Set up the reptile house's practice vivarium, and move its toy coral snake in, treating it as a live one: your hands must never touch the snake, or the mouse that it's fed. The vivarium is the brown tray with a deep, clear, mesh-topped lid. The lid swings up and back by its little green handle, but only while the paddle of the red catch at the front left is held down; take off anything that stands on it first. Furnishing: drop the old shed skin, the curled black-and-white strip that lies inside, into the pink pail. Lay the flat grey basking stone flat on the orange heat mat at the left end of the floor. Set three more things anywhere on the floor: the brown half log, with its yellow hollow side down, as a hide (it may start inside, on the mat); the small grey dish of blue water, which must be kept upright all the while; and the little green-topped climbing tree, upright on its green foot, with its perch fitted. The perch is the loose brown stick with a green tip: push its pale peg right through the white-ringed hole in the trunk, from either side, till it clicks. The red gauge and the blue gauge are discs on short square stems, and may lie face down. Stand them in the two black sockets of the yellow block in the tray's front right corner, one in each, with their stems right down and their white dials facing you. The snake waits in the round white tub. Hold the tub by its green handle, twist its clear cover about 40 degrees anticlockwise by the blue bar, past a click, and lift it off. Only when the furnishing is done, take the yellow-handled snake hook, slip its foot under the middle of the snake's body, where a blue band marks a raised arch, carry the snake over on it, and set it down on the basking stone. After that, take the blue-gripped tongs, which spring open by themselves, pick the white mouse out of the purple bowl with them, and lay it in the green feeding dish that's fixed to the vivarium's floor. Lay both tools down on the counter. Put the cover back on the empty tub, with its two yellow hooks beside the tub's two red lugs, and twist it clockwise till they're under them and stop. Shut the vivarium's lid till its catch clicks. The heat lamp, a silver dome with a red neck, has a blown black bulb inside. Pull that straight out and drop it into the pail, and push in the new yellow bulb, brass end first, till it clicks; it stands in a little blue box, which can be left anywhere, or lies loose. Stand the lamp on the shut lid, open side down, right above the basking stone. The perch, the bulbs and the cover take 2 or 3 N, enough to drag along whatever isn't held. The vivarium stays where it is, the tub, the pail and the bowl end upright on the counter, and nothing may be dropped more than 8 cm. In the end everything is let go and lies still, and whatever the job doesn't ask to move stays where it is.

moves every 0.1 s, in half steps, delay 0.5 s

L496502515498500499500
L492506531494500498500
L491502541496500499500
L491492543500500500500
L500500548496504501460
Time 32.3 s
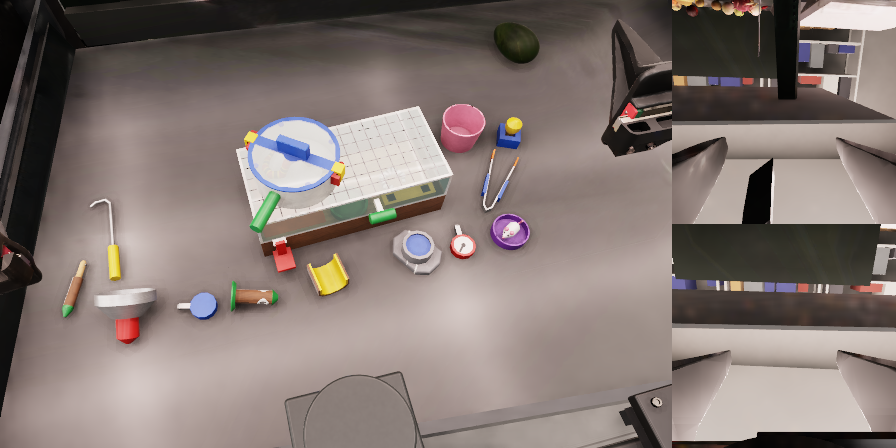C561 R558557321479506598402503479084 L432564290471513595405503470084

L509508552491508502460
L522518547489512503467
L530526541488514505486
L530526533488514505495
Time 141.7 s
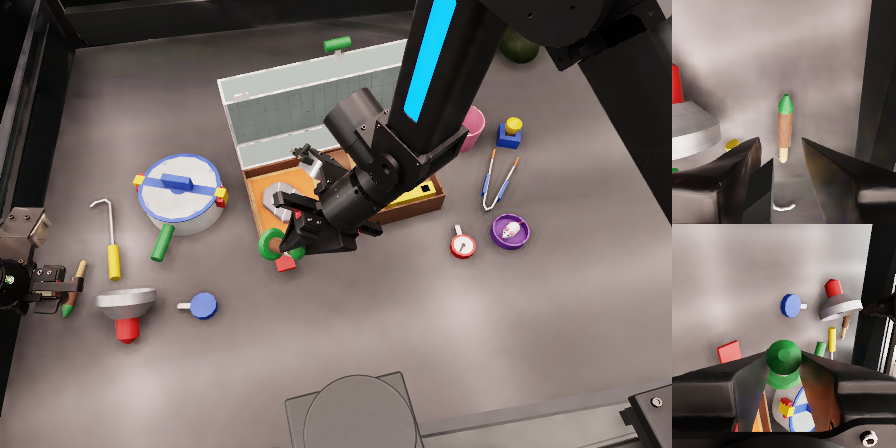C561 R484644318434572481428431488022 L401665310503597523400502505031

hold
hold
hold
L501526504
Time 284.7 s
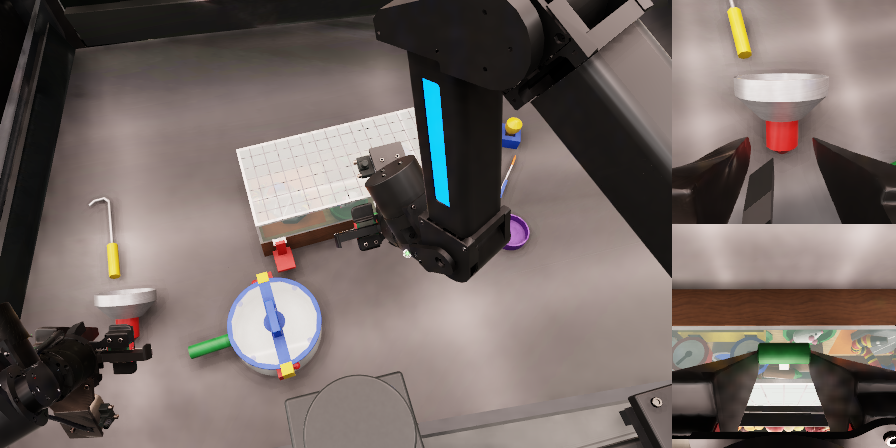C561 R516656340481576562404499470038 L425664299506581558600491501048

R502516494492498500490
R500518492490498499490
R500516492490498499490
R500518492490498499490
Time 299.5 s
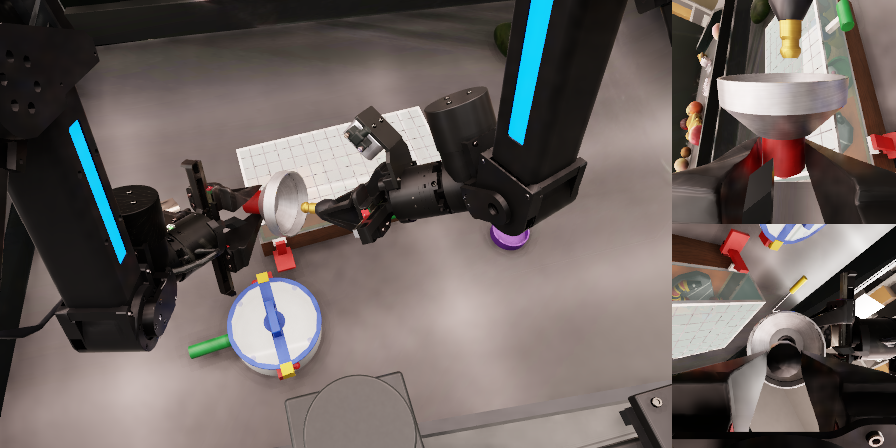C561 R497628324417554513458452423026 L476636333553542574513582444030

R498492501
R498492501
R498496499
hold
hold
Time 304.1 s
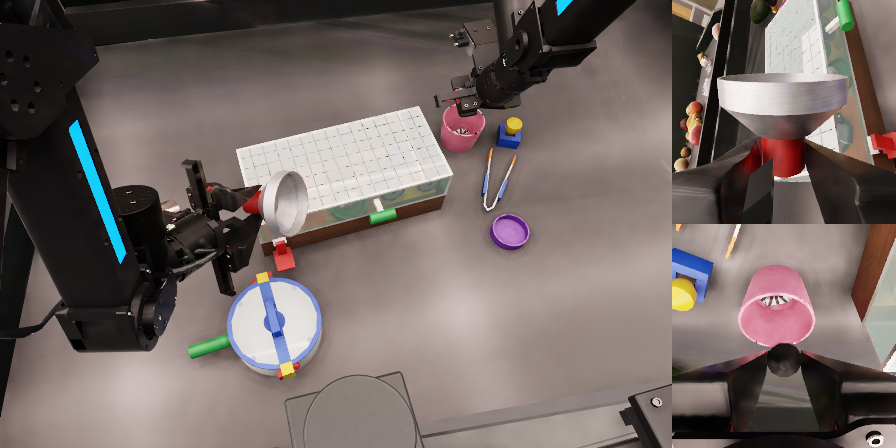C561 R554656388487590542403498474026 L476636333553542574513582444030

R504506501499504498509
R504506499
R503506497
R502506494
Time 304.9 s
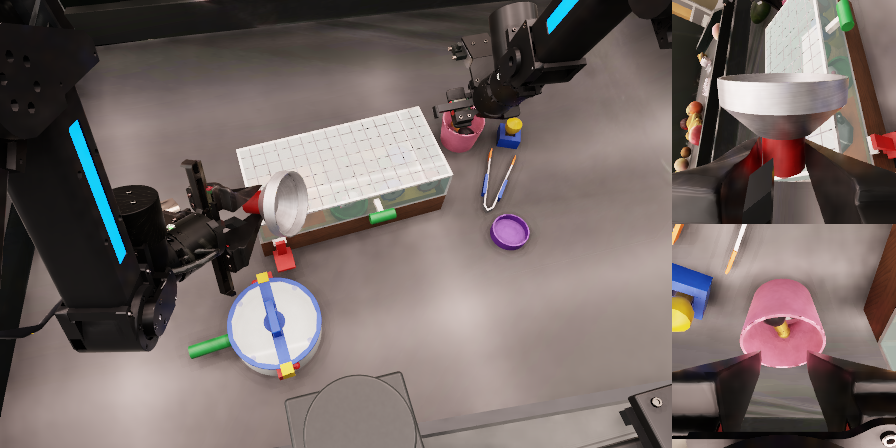C561 R554661389488590543403499476036 L476636333553542574513582444030

R576514494492500498500
R553514494492498498500
R535508499496496501500
R527506499
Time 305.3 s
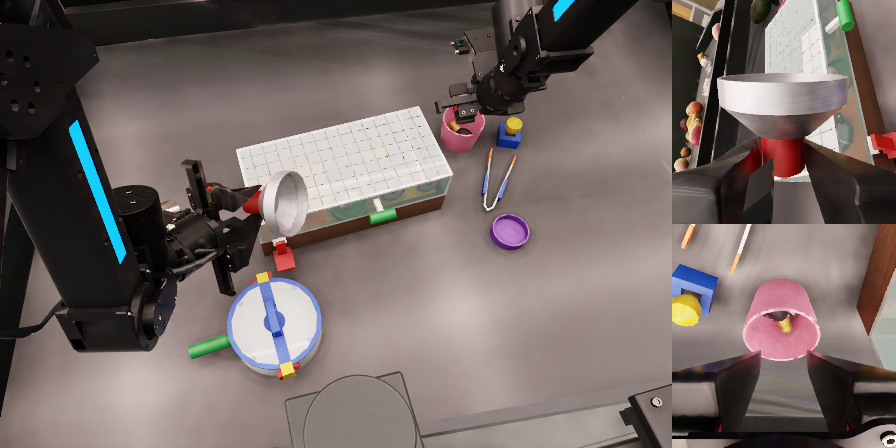C561 R555655388489590542403499476037 L476636333553542574513582444030

R536508497496498501500
R532506498
R521504499
R515504498
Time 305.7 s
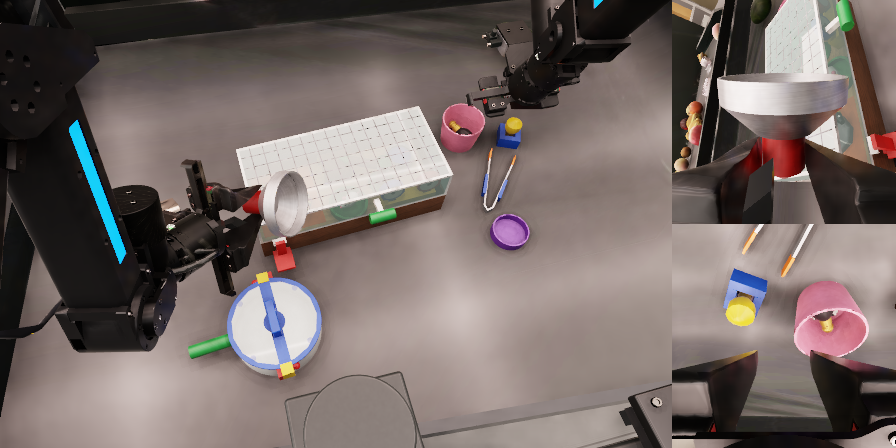C561 R567655388491591539402500478041 L476636333553542574513582444030

R515504498498498499500
R515504500
R515504500
R517504498
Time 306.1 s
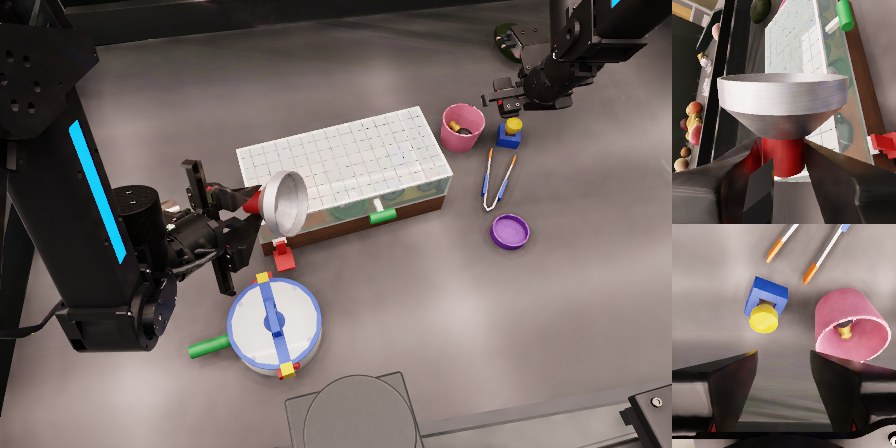C561 R572656388491592538402499478041 L476636333553542574513582444030

R511502499
hold
hold
hold
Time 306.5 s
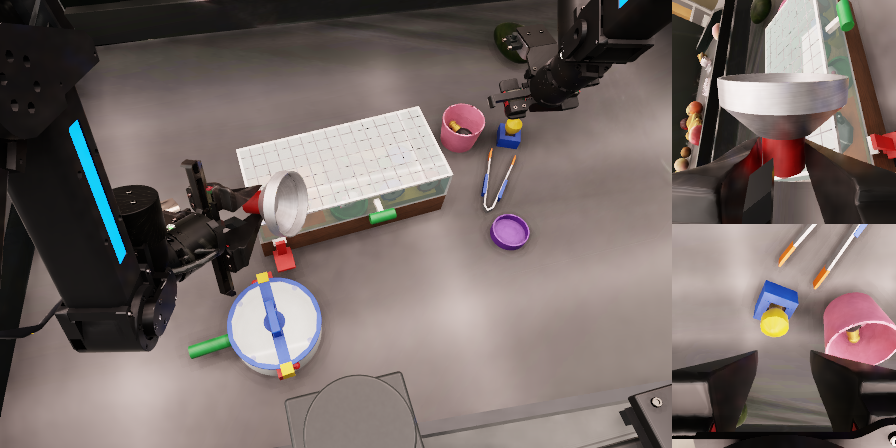C561 R575657388491592537403499478041 L476636333553542574513582444030

hold
hold
hold
hold
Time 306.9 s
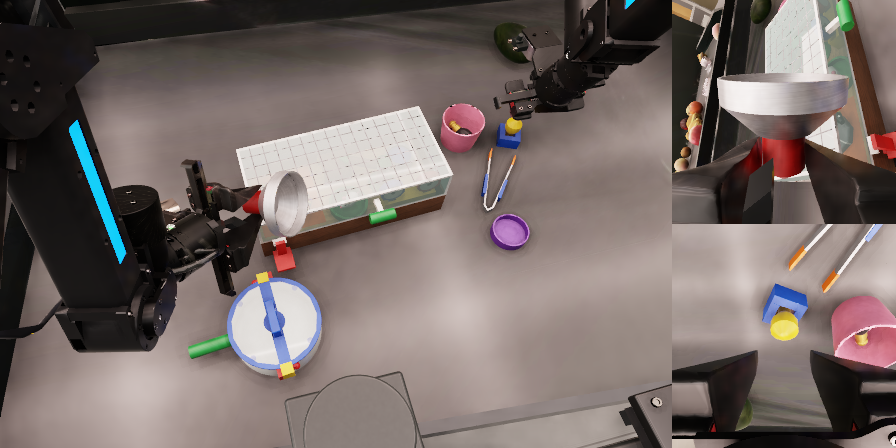C561 R577657388491593537402500478041 L476636333553542574513582444030

hold
R498526506
R496552514
R495554509
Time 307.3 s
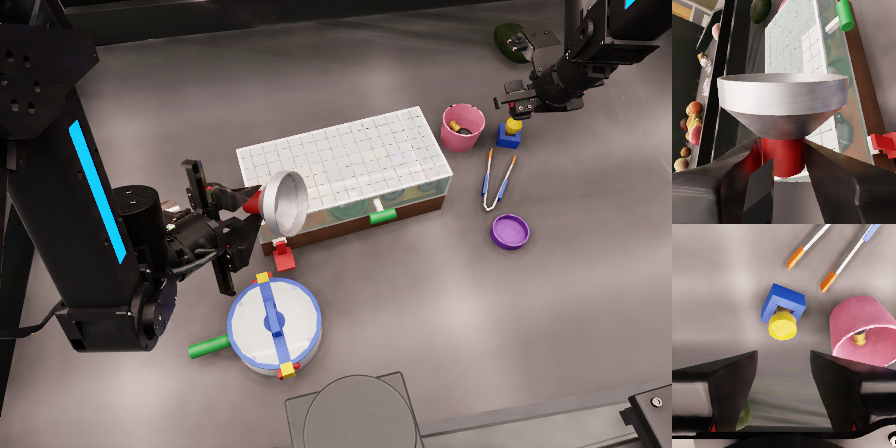C561 R577657388491593537403499477041 L476636333553542574513582444030

R494540507
R495520509
R496516507
R497508503
R498504501
R498500501500500500460
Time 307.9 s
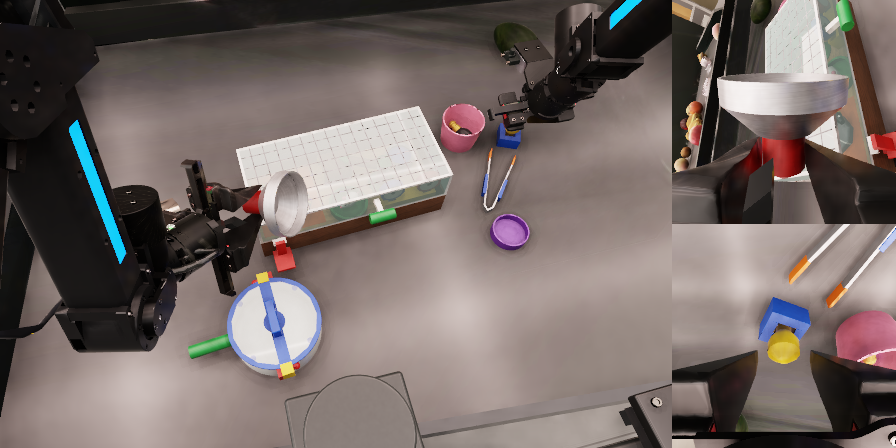C561 R577665389490593536403499477041 L476636333553542574513582444030

R498500501500500500460
R498500501498500499473
R498500499498500499475
R498500499500500500475
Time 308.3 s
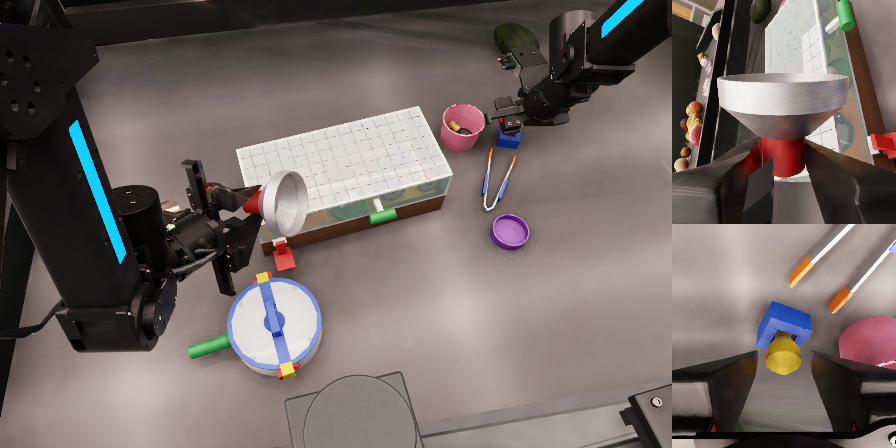C561 R576668391490593537403499476041 L476636333553542574513582444030

R500500500500500500475
R500488500
R500476500
R500454500
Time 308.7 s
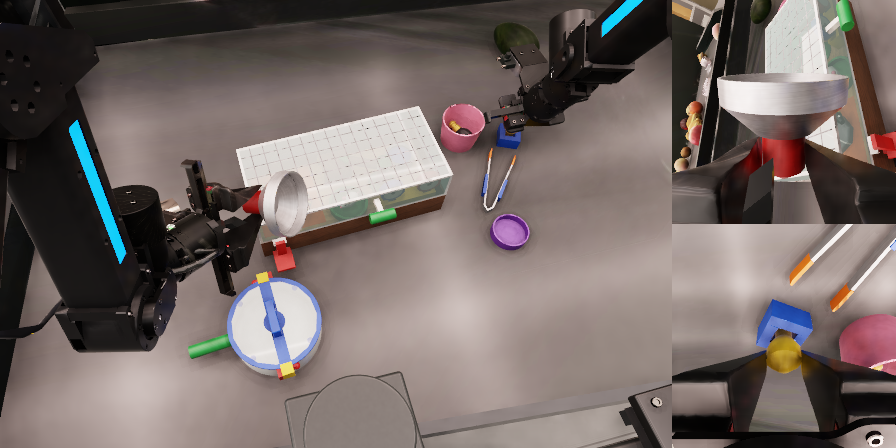C561 R576668391490593536403499476026 L476636333553542574513582444030

R500436506
R502452509
R500478506
hold
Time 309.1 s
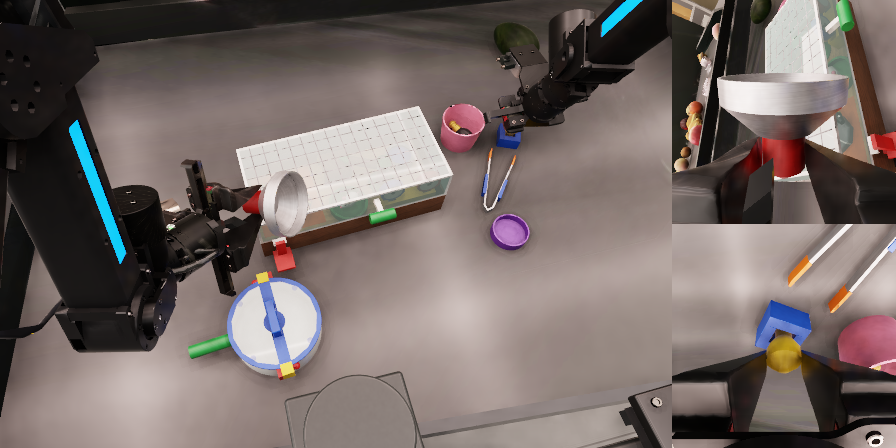C561 R576668391490593536403499476026 L476636333553542574513582444030

hold
R501496502
R501496502
R501496502
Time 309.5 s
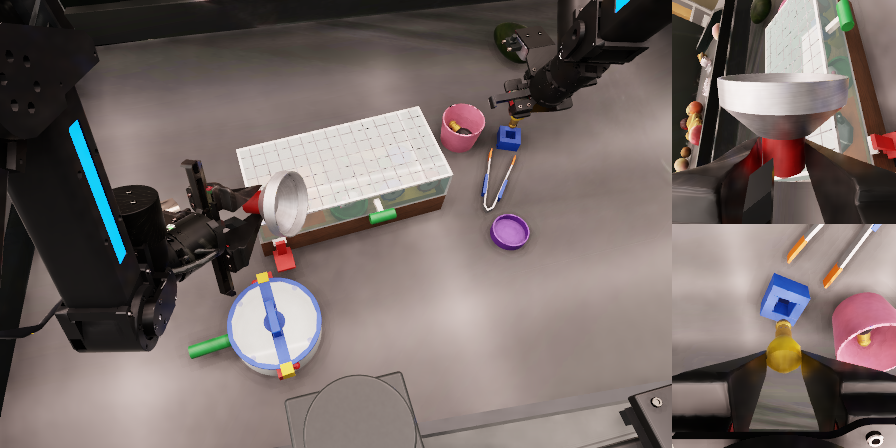C561 R576660391490593536403499476026 L476636333553542574513582444030

R501496502
R501496502
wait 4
R480486482497502510490 L508488500501490498490
R460472464496504522490 L516476502501480498490
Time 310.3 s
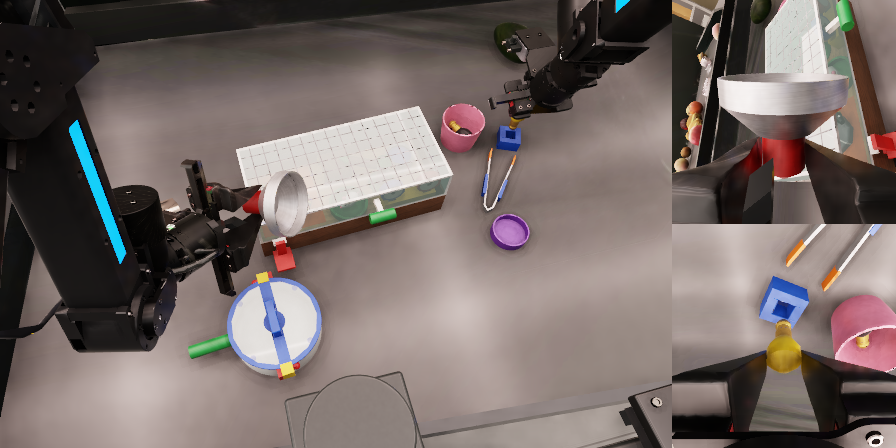C561 R576660390490593536403499476026 L476636333553542574513582444030

R448464461497504528490 L517468505501476498490
R444462462496504530490 L515466506501474498490
R444462460494506529490 L511468505501472498490
R446464461495506528490 L514470504501472498490
R444464460496504530490 L512470503501472498490
R443464458496504530490 L512468503501470498490
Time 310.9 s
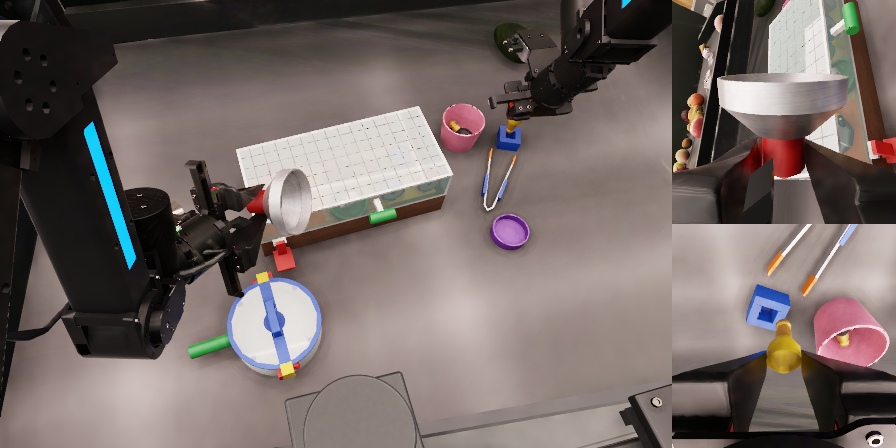C561 R572656386484593534403491478026 L479633332549542577517582445030

R444464460496504530490 L510470503500472500490
R444462460494506529490 L503484503498482499490
R443460458494506529490 L494498500498490499490
R444462460494504529490 L492506498498494499490
